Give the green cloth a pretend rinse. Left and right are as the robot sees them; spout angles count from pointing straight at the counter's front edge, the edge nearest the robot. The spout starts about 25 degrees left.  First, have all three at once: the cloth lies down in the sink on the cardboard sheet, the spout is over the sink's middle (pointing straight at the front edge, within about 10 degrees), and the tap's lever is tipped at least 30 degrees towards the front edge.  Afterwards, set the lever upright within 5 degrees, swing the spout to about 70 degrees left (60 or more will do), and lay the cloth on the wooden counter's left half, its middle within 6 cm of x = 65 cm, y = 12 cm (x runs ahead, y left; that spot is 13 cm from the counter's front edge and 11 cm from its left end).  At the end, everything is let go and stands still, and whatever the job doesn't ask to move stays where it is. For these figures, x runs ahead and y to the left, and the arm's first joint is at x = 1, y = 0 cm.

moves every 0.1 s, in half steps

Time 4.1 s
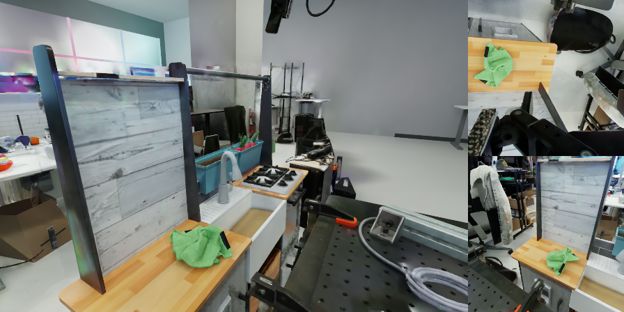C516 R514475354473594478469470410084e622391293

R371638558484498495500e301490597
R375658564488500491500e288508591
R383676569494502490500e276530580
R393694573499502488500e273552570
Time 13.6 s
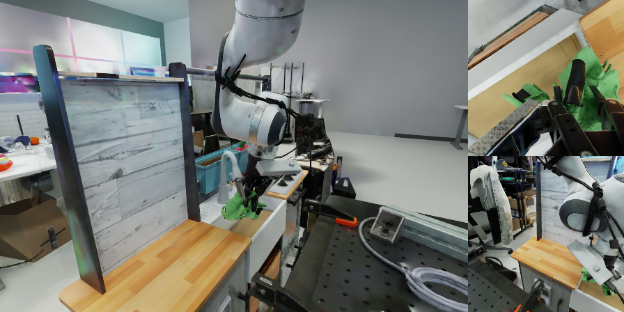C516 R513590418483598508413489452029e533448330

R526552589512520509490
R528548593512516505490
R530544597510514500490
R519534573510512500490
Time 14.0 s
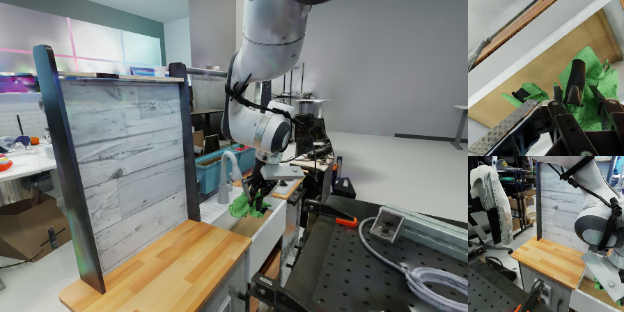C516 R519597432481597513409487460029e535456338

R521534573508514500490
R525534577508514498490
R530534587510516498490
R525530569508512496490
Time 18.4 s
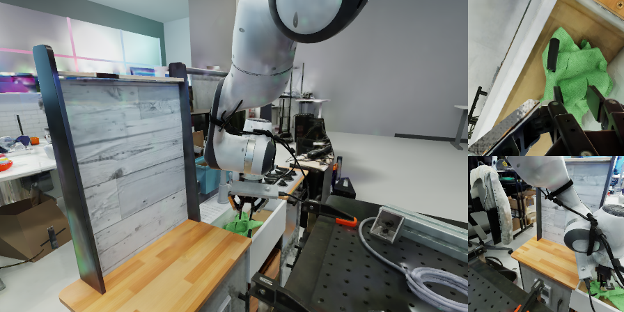C516 R510608429491598516400491502029e533467337

R498398462500516546500
R498402464502516546500
R491402470504516544500e563378533
R489402475506516544500e561390525
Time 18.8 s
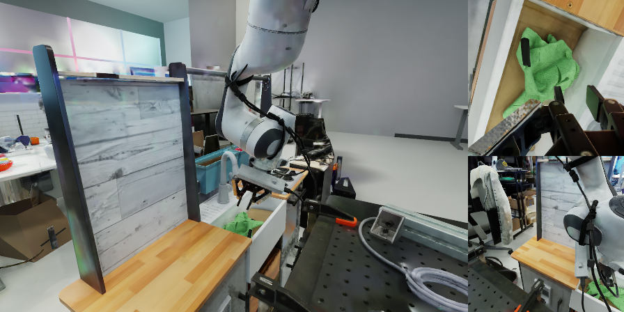C516 R507594427467592521408464513028e540450343

R483404483508516544500
R479404487510516544500
R470408489510516546500
R468410491510516546500
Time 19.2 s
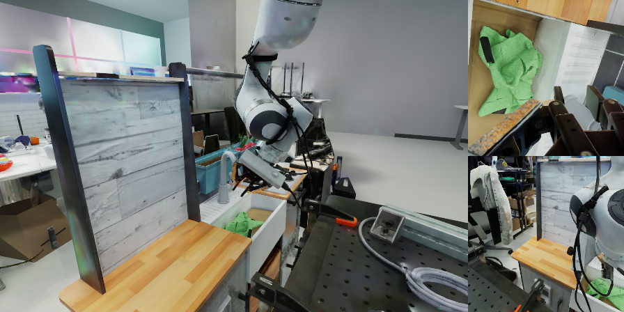C516 R504583429452583529418446520028e546441346

R481434487507510532500
R495456484505504518500
R503476482504500508500
R503486480
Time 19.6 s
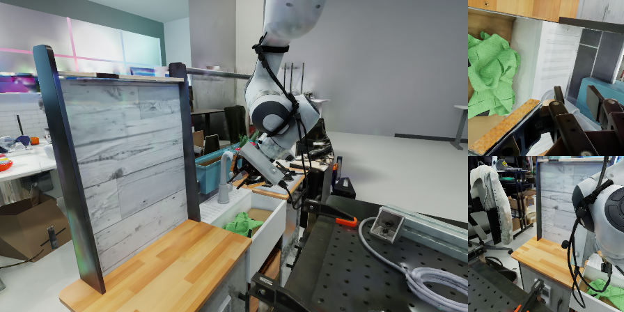C516 R500576429444576533427436522028e549436345

R505490482
R505490484
R507490486
R504490490
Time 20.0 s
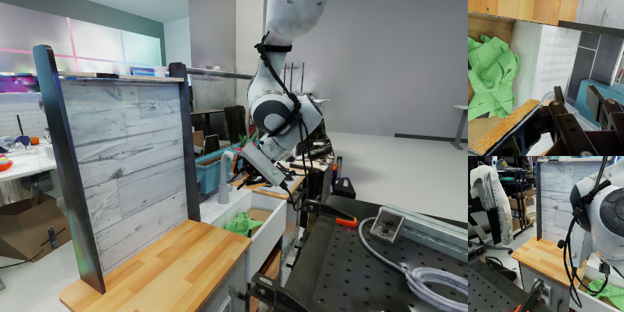C516 R501576428443575533427435521028e549435345

R502492496
R500496500
hold
hold
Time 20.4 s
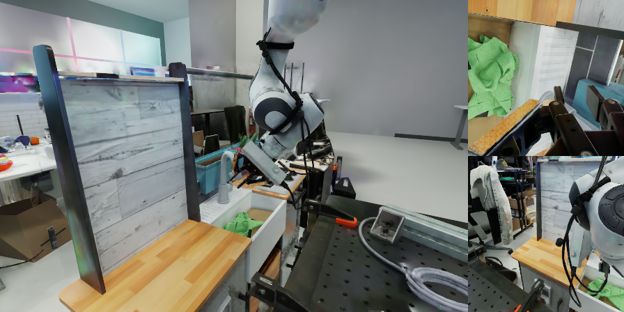C516 R501575427442574533428434521028e550433345

R500504502
R500504502
R500504502
R500504502
R500504502
R500504502
R500504502
R491500530
R479496557
R475494571
R491500578
R512510579
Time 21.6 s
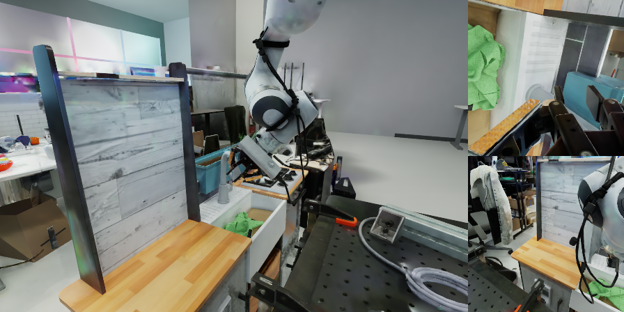C516 R498572434441573533428433519028e550435346

R529516577496504496500
R535518578496504496500
R546486544
R554456508
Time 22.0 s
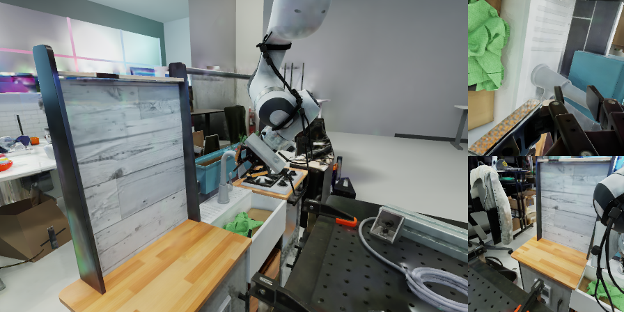C516 R505572443443574534427435520028e552437350

R562444505
R568436509
R557442513
R551462532494500504500
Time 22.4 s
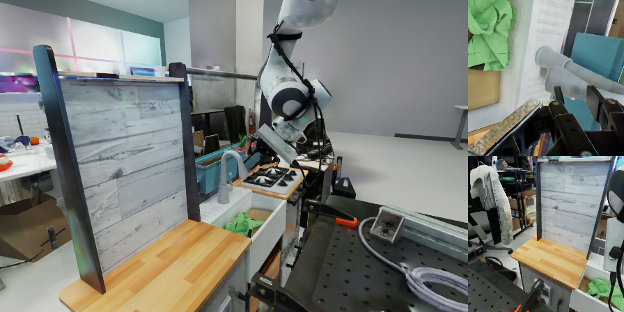C516 R514565447443575535426435519028e556432350

R544480548494500504500
R537494558494500504500
R517510573
R496528586
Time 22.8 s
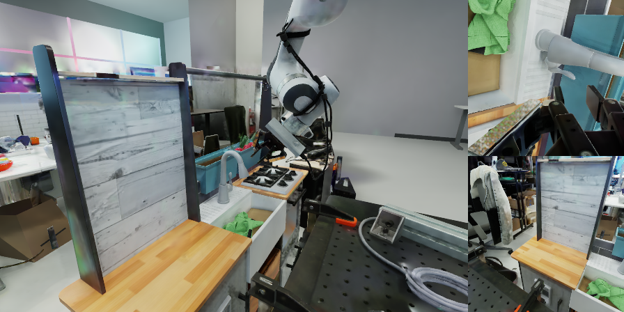C516 R520562455442574535428434520028e559433353

R482540581
R459556572
R445564562
R438564553
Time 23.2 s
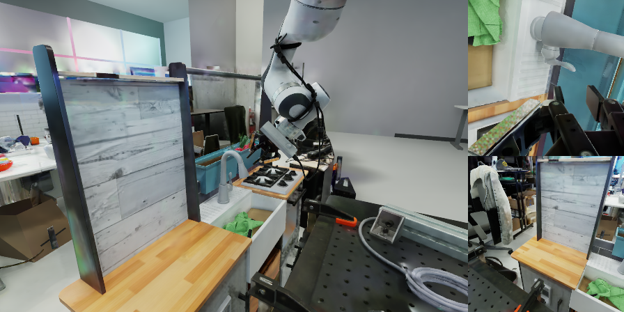C516 R516566463441573534428433520028e558441357

R450552542
R456546536
R462538534
R465534532498504496500
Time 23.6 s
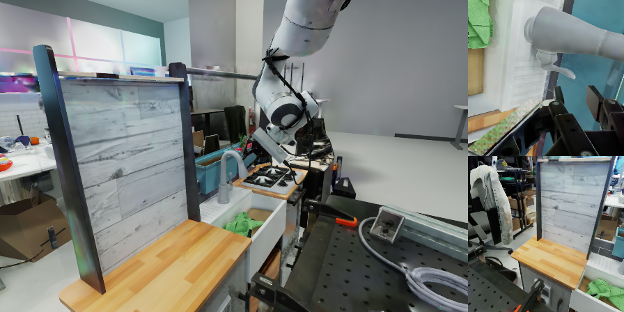C516 R509572467440573533429433519028e556450359

R469532531498504496500
R473530527498504494500
R477528523498504494500
R481526521498504496500
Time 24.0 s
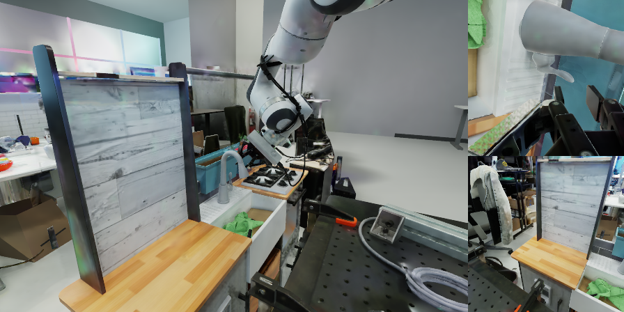C516 R505574469440573533428433519028e555455360

R483524521498504496500
R483524521498504496500
R487522519498504496500
R491518516500504496500
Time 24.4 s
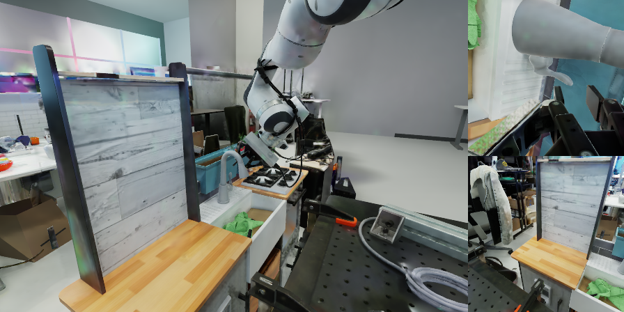C516 R503576470440573532428433519028e555458360

R495516514500504496500
R497512512498506496500
R497510512498506496500
R500510510498504496500
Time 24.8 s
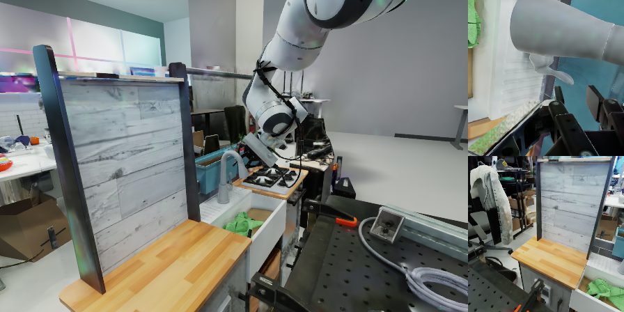C516 R503576471441574533428433520028e555459360

R498510508
R498508504
R498506502
hold
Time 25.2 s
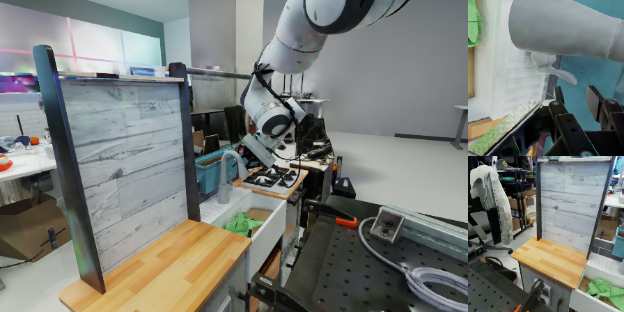C516 R502578472442575533427434521028e554461360

hold
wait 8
R490514506
R475530513
R463546520
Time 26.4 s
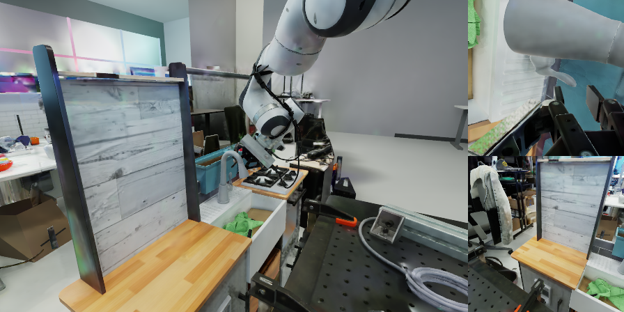C516 R501578472442575533427435521028e554463360

R459558526
R467550525
R489546516
R510536508
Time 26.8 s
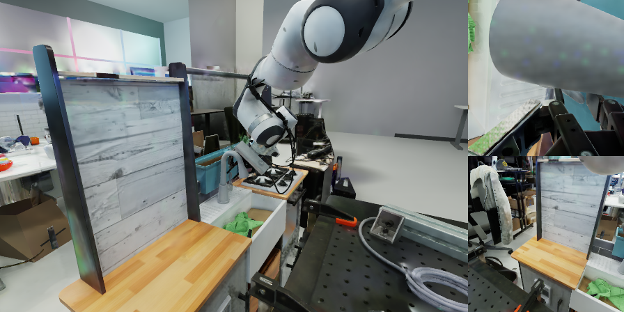C516 R497585473443575532427435522028e554472361

R522528503
R518518503
R516516499
R514516495
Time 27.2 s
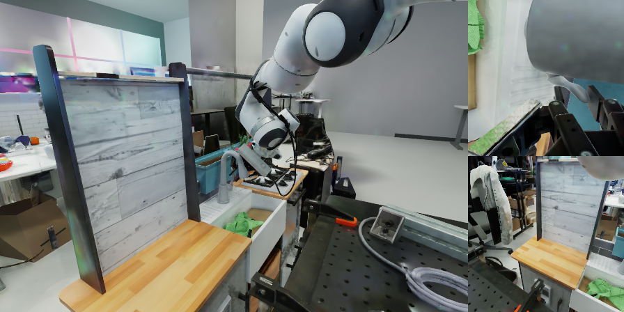C516 R499588474443576532427435523028e555474361

R516518491
R519518489
R519518487
R519516487
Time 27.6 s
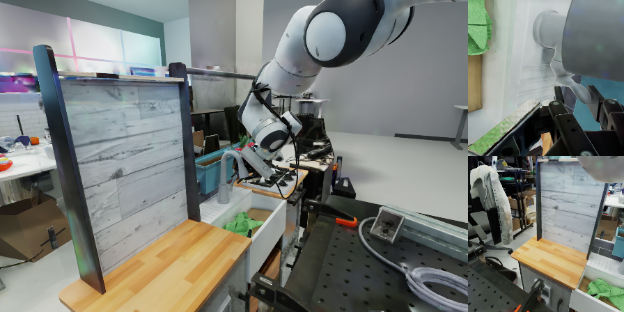C516 R501590473443575533427435522028e556474362

R515512489
R510508490
R506504492
R504502494
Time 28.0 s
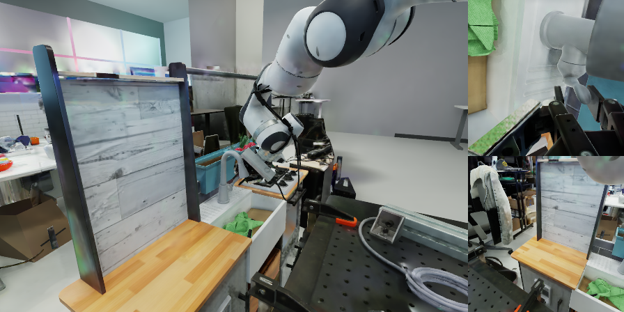C516 R502591472443576533427435522028e556474362

R502500494
R502500494
R502500494
R502498496
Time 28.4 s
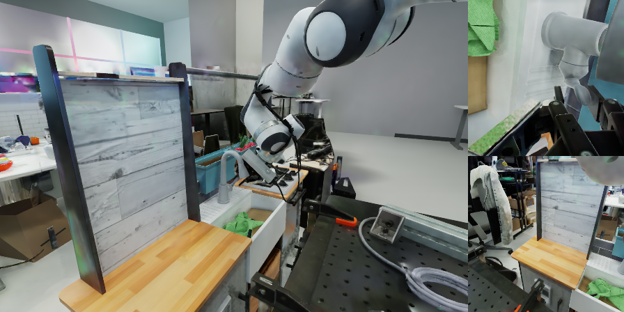C516 R503591472443575533427435522028e556474362

R500496498
R500494498
R500494498
R500494498
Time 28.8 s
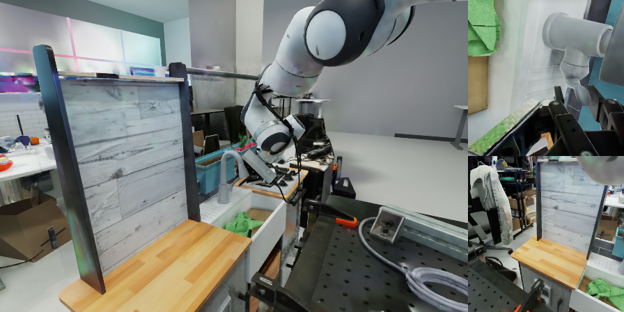C516 R503591472443575533427435521028e556473362

R500496500
hold
hold
hold
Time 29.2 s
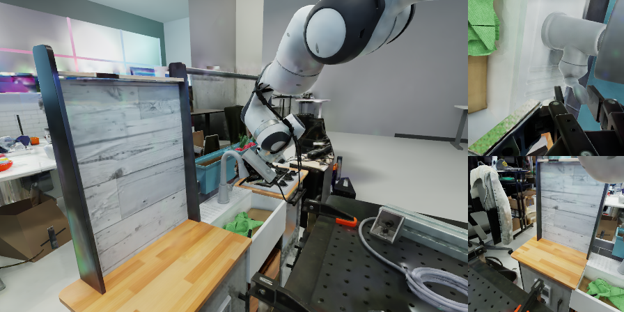C516 R503591472442575533427435521028e556473362

hold
R488488505
R477474511
R469466517
R463464520
R465476516
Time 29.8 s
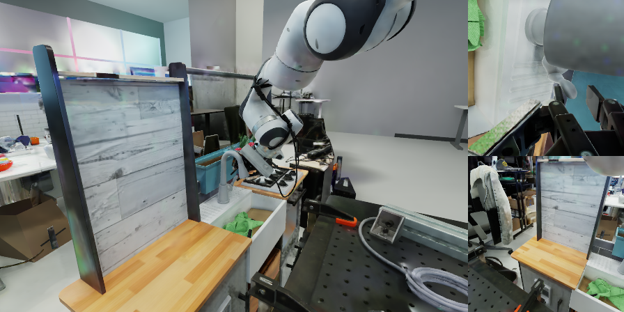C516 R500586474441574534428433520028e556471362

R467488515
R471498513
R480504509
R484508507
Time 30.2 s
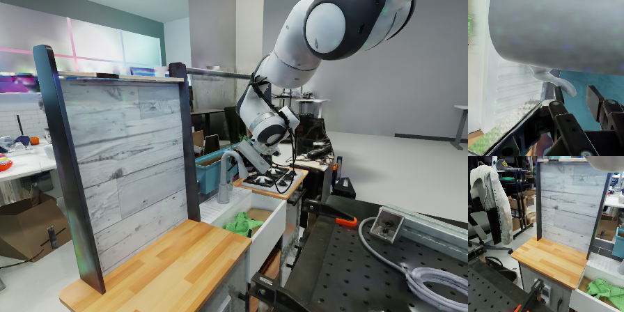C516 R497583475441573534429433520028e555471361

R488512505
R490514506
R490514506
R490514506
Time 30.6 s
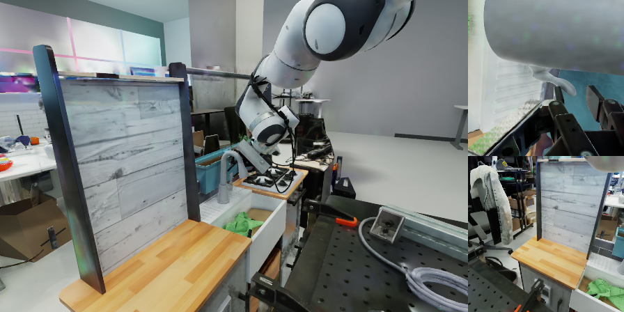C516 R497583475441573534428433520028e555471361

R490514506
R492512504
R494508504
R498502504
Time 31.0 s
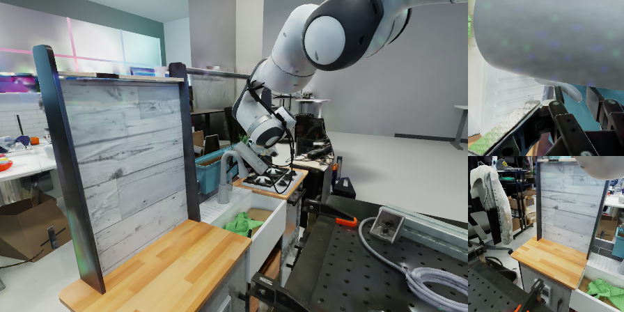C516 R496585475442575533427435521028e555475361

R500498504
R502494502
R502494502
R502496500
R502496500
R502496500
R502496500
R502496500
R502496498
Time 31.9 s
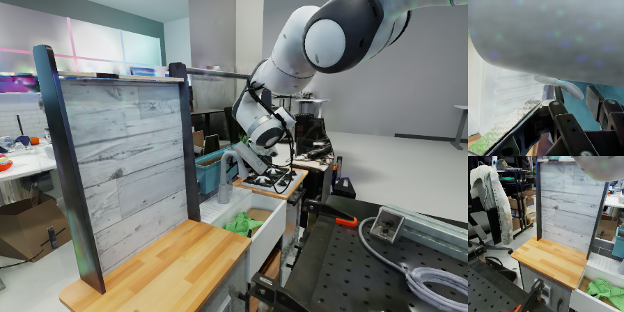C516 R496585476443575533427435521028e555475361

R502496498
R500496498
R500496498
R500496496
R500498496
R500500496
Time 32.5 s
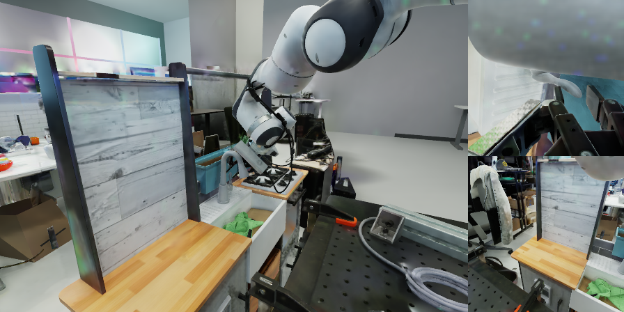C516 R496585476442575533427434521028e555475361

R500502496
R502502496
R502500496
hold
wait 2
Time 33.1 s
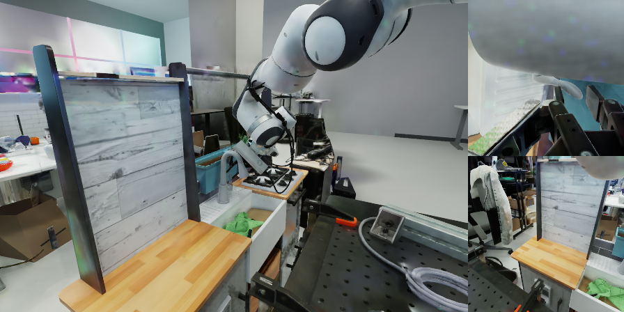C516 R496585476442575533428434522028e555475361

hold
hold
hold
hold
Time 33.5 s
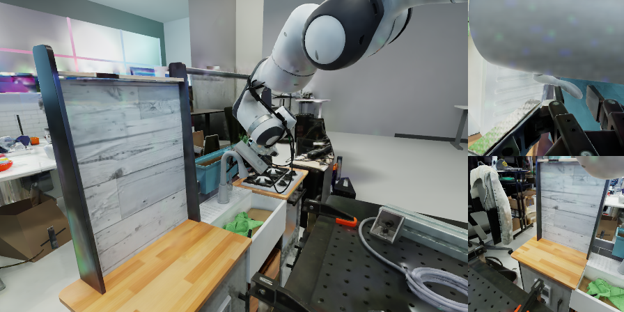C516 R496585476442575533428434521028e555473361

R529470483
R556438466
R571434445
R573438429
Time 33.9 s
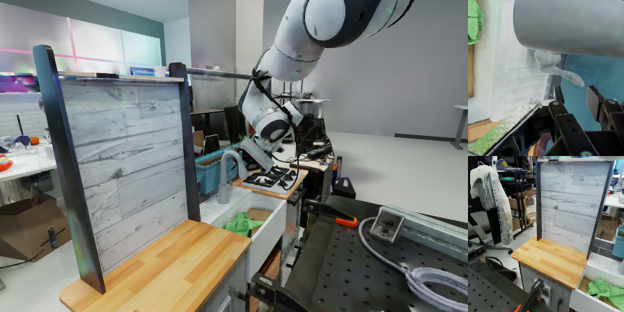C516 R503580473443575534427435520028e555464361

R572454413
R551472428
R525482423
R504486418
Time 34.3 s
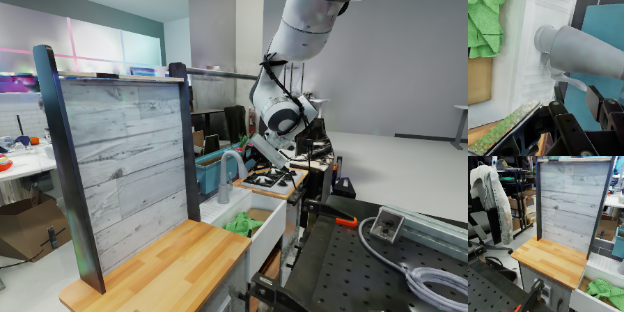C516 R509576462442575532427435520028e555450358

R495490428
R485492425
R479492427502506498500
R483492441502508496500
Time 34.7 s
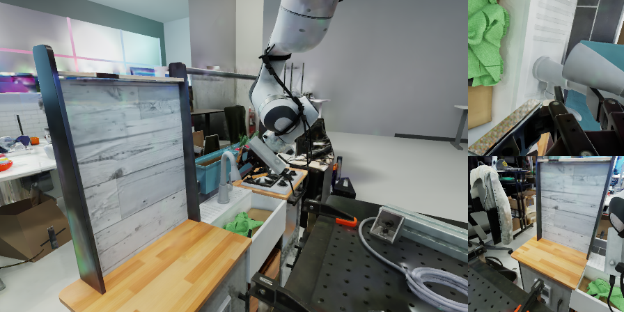C516 R504576449440574531428433520028e554444355

R472492445502508496500
R464492448502508496500
R472492465504508496500
R465494474504508494500
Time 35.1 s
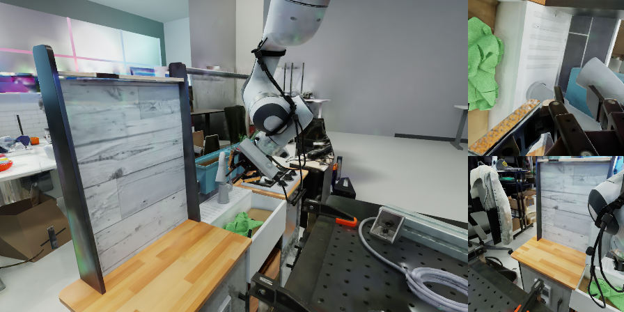C516 R496576439440574530428433520028e551441350

R459496484504508494500
R496504490503498484500
R534512494505490472500
R568518497504484462500
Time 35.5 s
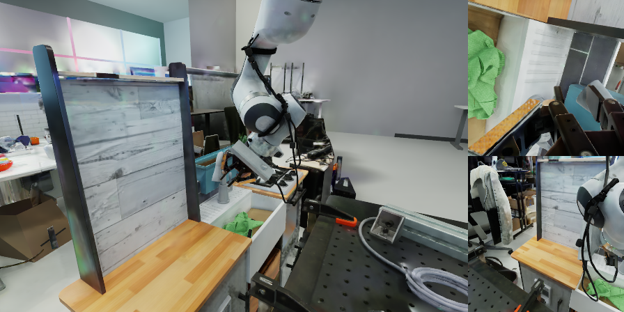C516 R494577433444578528422439514028e548440348

R586520496504482458500
R582524498502482458534
R576526497502480458534
R558528503500480458531
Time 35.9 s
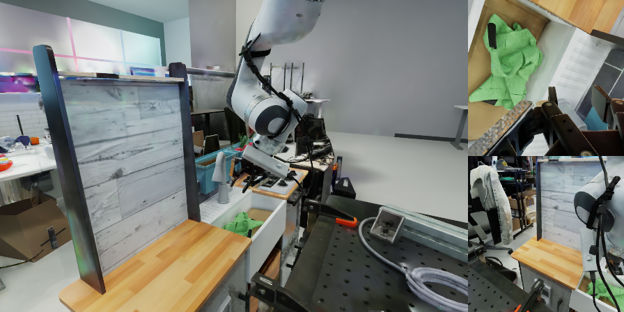C516 R504581429456588520411455500043e548439346

R546528510498480456522e457530468
R535532518498480456514
R527538521498480456506
R521546525498480458500
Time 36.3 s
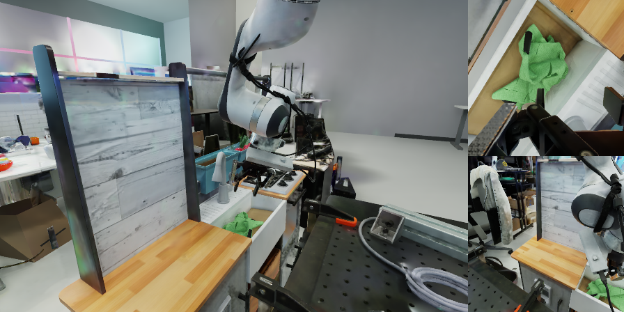C516 R509584427470595511405472488062e544440343

R517550533498478458500
R512552539498478458500
R508552544500476458500
R504550546502478460500
